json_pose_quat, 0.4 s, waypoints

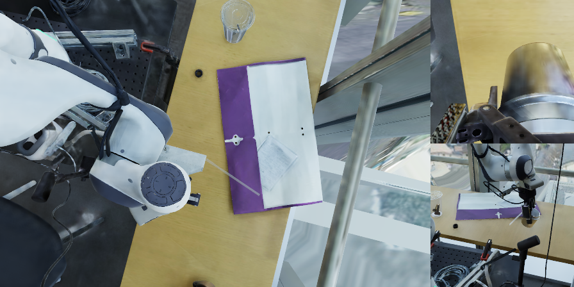R 486 -274 108, -5 -20 -98, 100 -1 -5, 74. Camera 569 -139 867, -1 4 -100, 97 25 0
{"arm": {"position": [0.486, -0.274, 0.108], "rotation": [0.054, 0.705, 0.702, -0.091], "gripper": 0.074}}

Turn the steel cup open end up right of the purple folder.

{"arm": {"position": [0.501, -0.363, 0.086], "rotation": [0.175, 0.719, 0.641, -0.203], "gripper": 0.055}}
